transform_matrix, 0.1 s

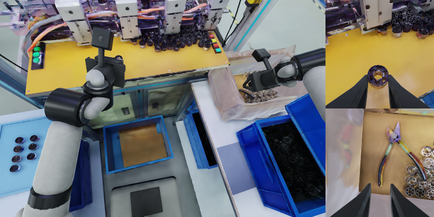R 521 -479 162, 33 4 -94, 10 -99 -1, 24. L 598 15 264, 82 -31 -49, -35 -94 0, 25. Camera 268 -40 652, 37 -14 -92, -16 -98 9
right matrix: 0.939 0.103 0.328 0.521 0.095 -0.995 0.040 -0.479 0.330 -0.007 -0.944 0.162; gripper: 0.024
left matrix: 0.456 -0.351 0.818 0.598 -0.171 -0.936 -0.306 0.015 0.873 0.000 -0.487 0.264; gripper: 0.025

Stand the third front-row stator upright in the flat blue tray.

right matrix: 0.937 0.098 0.335 0.520 0.095 -0.995 0.026 -0.482 0.336 0.007 -0.942 0.171; gripper: 0.025
left matrix: 0.468 -0.317 0.825 0.577 -0.160 -0.948 -0.274 0.049 0.869 -0.004 -0.494 0.259; gripper: 0.020
